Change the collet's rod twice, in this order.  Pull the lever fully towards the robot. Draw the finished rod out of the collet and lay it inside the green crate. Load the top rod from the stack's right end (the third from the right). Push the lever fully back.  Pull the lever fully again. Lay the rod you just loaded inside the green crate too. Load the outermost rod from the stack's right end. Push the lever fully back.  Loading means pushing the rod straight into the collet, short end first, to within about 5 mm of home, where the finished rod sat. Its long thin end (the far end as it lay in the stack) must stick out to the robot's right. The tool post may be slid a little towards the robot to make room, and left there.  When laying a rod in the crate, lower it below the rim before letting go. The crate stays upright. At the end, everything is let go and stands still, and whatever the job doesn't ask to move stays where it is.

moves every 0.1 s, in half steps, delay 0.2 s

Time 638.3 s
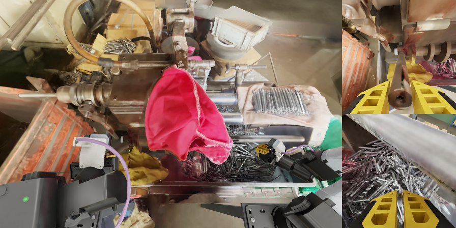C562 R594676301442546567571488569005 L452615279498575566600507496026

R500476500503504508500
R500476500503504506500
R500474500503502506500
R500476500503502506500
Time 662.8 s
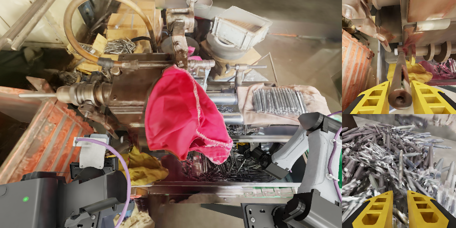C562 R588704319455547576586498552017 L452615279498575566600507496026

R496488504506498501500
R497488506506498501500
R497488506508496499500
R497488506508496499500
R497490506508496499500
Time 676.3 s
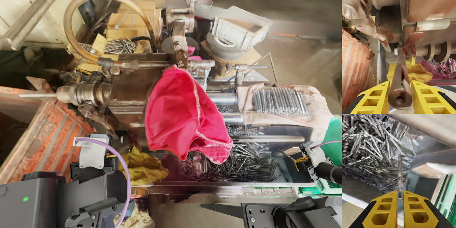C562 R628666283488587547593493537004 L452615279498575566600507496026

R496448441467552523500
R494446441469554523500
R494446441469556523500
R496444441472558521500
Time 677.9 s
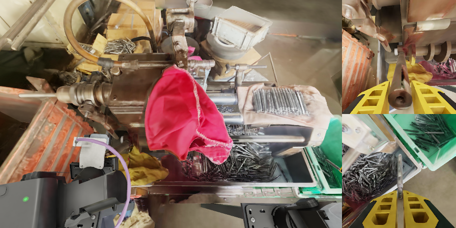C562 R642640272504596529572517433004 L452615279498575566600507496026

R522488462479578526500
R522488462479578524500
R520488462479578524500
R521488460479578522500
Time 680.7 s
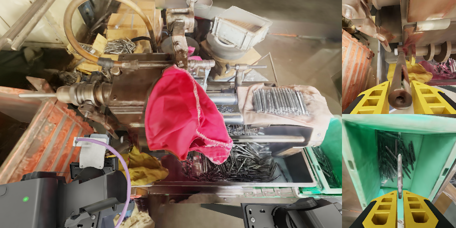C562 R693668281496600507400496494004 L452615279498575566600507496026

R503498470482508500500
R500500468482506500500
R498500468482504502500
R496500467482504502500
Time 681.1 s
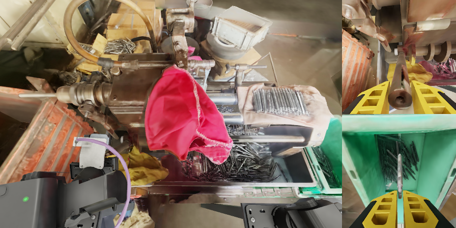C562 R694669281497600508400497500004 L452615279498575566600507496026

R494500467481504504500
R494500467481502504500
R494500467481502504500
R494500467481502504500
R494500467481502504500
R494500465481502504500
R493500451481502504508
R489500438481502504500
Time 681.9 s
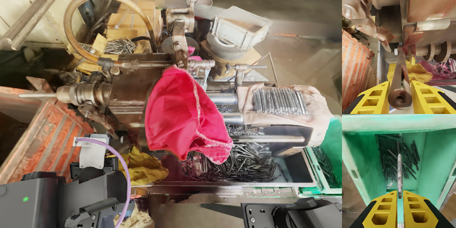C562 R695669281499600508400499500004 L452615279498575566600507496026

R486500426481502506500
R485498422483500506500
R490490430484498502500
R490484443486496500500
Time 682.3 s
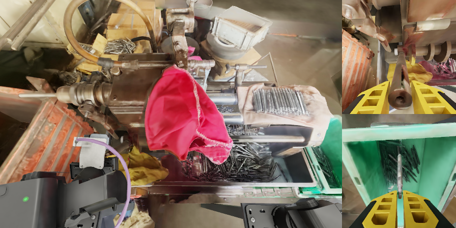C562 R694670275497600506400497503004 L452615279498575566600507496026

R493478451486496498500
R499470456488494497500
R505464456488496497500
R506462450488496497500
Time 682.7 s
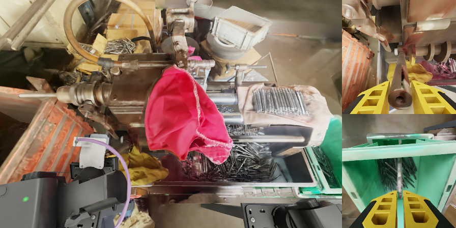C562 R692673271495600505400494503004 L452615279498575566600507496026

R506462446486498496500
R504462442486498496500
R504462444484498496500
R504464442484498496500
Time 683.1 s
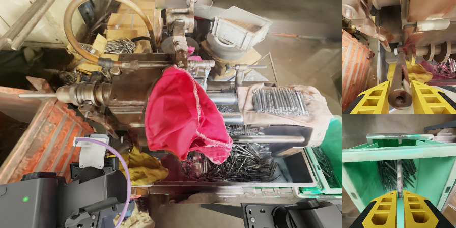C562 R692673269494600507400494502004 L452615279498575566600507496026

R505464440482498496500
R504464442482498496500
R504466446482498496500
R504466450482498496500
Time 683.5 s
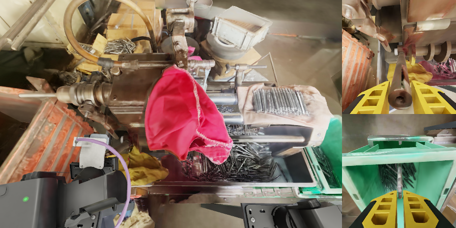C562 R693672267495600507400494502004 L452615279498575566600507496026

R503466454482498496500
R503466456482498496500
R503466458482500496500
R503466458482500496500
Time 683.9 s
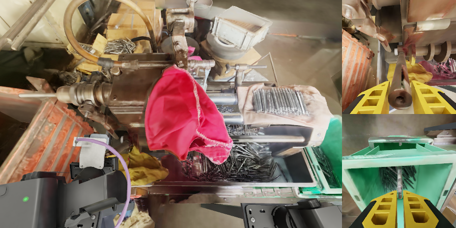C562 R693672266495600507400495501004 L452615279498575566600507496026

R503466458482500496500
R503466458482500496500
R503466458482500496500
R503466458482500496500
R503466458482500496500
R503466458482500496500
R503466458482500496500
R500500500500500500500
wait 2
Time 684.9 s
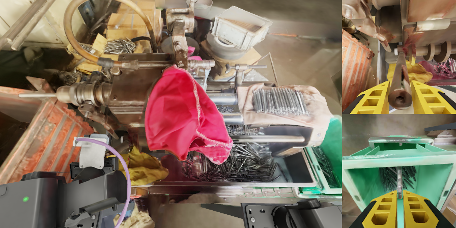C562 R693672266495600507400495501004 L452615279498575566600507496026

R495498493
R493498493
R493498493
R491498487
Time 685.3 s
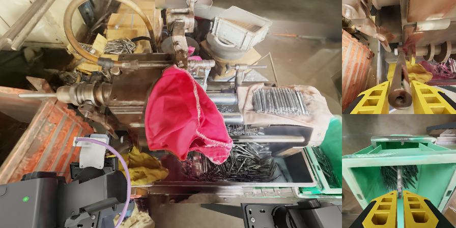C562 R694672267497600508400497501004 L452615279498575566600507496026

R492496481
R493496475
R491496471
R491496469
R490494467496498504500
R488494464494498503500
R488494460492498503500
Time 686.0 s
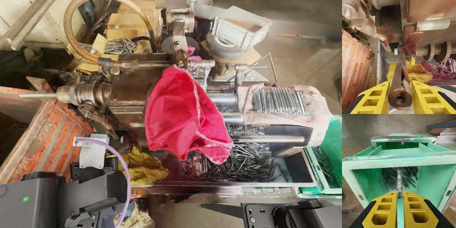C562 R694672266497599510400496502004 L452615279498575566600507496026

R489492456492498503500
R487490452490498503500
R488490448488498503500
R488488444486498502500
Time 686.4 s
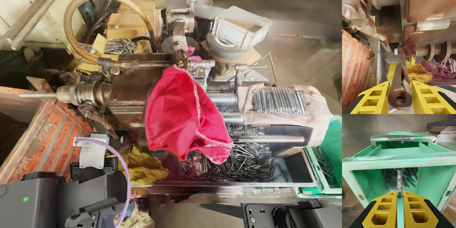C562 R694672265497599513400496502004 L452615279498575566600507496026

R490486449486498502509
R489484453486500502500
R491484457486500502500
R490484463486498502500
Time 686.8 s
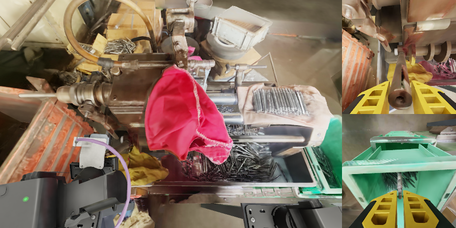C562 R694673262496599514400496502005 L452615279498575566600507496026

R490482467486498502500
R490482467486498502500
R490482467486498502500
R490482467486498502500
R490482467486498502500
R490482467486498502500
R491482469486500502500
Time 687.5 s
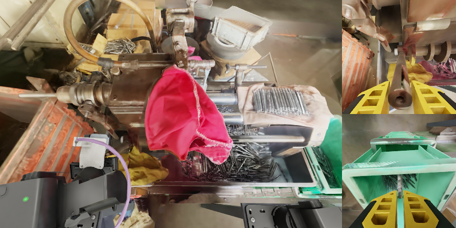C562 R694673262496599513400496501004 L452615279498575566600507496026

R493484471488500503500
R495486475490500503500
R494488479490500501500
R494488481492502501500
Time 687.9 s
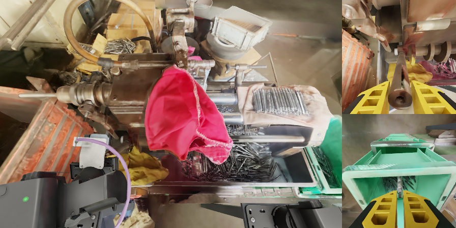C562 R693673260496599511400496501005 L452615279498575566600507496026

R496488485492502501500
R498490486494502501500
R497492488494502501500
R497492490494502501500
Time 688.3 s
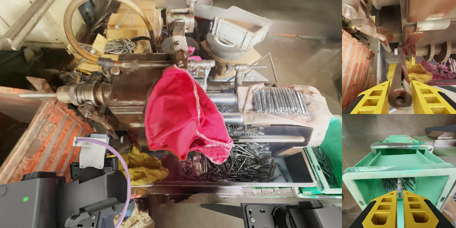C562 R693672259496599510400496501005 L452615279498575566600507496026

R499490490
R499490490
R499490492
R499490492
R499490492
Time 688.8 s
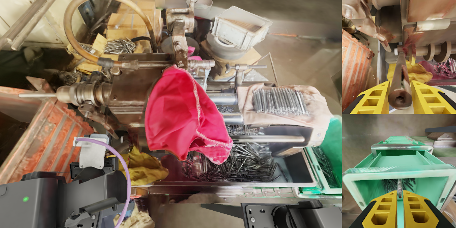C562 R693672259496600509400496501005 L452615279498575566600507496026

R499490494
R498492496
R500494498
R502496500
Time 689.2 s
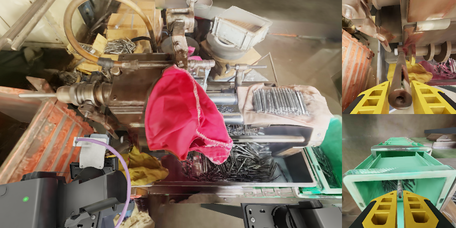C562 R693672258495600507400495501004 L452615279498575566600507496026

hold
R502496500
R502496502
R502496502
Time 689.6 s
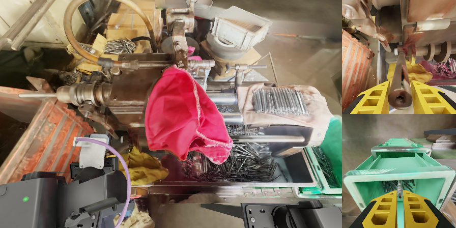C562 R692672257495600507400495501004 L452615279498575566600507496026

R502496504
R504496504
R502498504
R504496504
R498510498502500502500
R493522493
R493522493
R493526489
R494528485
R494532483
R494536483
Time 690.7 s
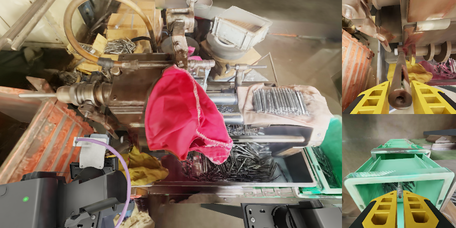C562 R692672256495600506400495502005 L452615279498575566600507496026

R494540485
R493542489
R494542497
R499538506504496500500
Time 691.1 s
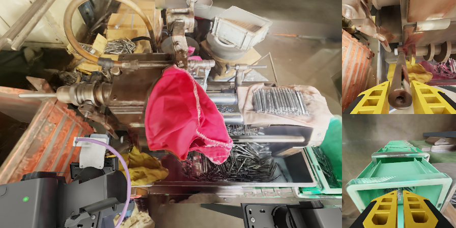C562 R692672251494600505400494504004 L452615279498575566600507496026

R503534510504494498500
R505532511506496497500
R505534513506496497500
R505534513506496499500
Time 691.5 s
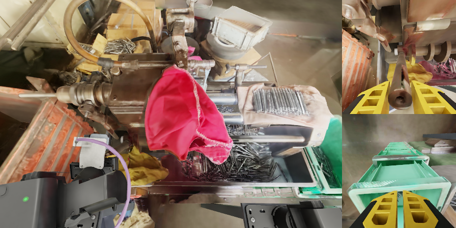C562 R692672250495600505400494503004 L452615279498575566600507496026

R502532516506496499500
R502532518506496499500
R502534518506496499500
R502532518506496499500
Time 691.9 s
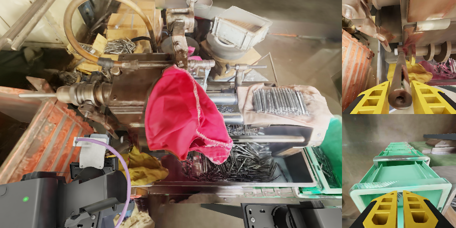C562 R693672249495600505400495503004 L452615279498575566600507496026

R502532518506496499500
R502532518506496499500
R502534518506496499500
R502534518506496499500
R500532516506496501500
R496532518506498501500
R496532518506498501500
R494504540506498501537
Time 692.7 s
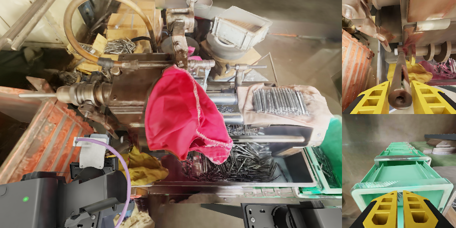C562 R693672249496600505400496503004 L452615279498575566600507496026

R491474561506498503537
R492474586506498503519
R494474608
R503476601
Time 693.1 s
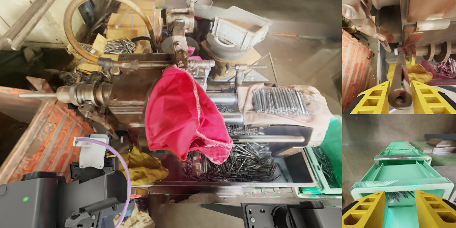C562 R692672253495600505400495502040 L452615279498575566600507496026

R511480598507502495500
R512490590506504497500
R509498585504504498500
R505504567504504500500
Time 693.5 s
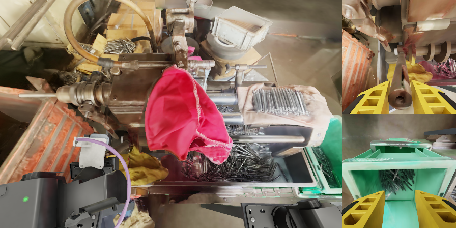C562 R693670266496600505400496499040 L452615279498575566600507496026

R494518558504504504500
R483532546503504508500
R483536544501504508500
R483536544501504508500
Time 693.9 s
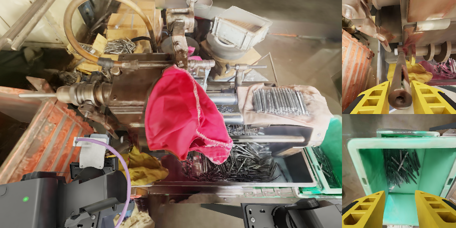C562 R696666274500600506400500499040 L452615279498575566600507496026

R481536544501502508500
R484536538501502508500
R484536534501502508500
R484536532501502508500
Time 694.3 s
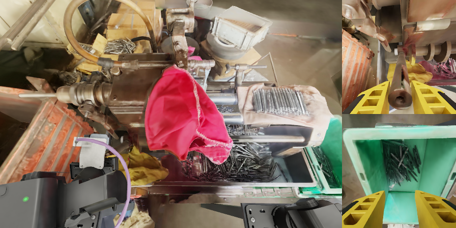C562 R696666279500600506400500499040 L452615279498575566600507496026

R482536534501502508500
R483534530501502508500
R483534524501502508500
R482534518501502508500
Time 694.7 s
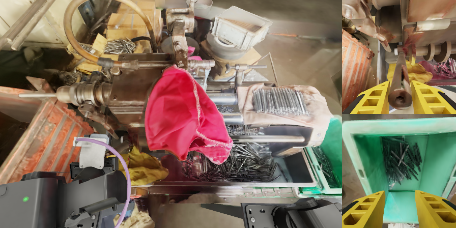C562 R696667281500600506400500500040 L452615279498575566600507496026

R482534516501502508500
R482534516501502508500
R482534516501500508500
R482534516501500508500
R482534516501500508500
R482534516501500508500
R482534516501500508500
R484530516501500508500
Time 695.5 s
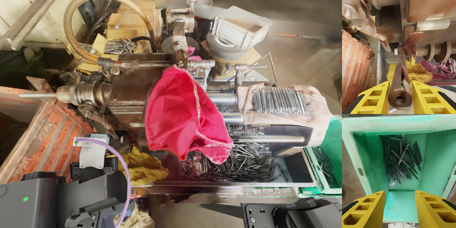C562 R696667282500600506400500500040 L452615279498575566600507496026

R489518513
R497504510
R501496506
R501496506
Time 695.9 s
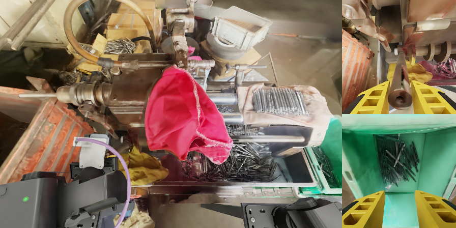C562 R694672283497600505400497500040 L452615279498575566600507496026

R501496506
R501496506
R499496506
R499498506
R500498504
R499498506
R500498504
R499498506
R499498506
R501500508500478496478
R501504510499454492478
R503506510495434487489
R503510510492422485500
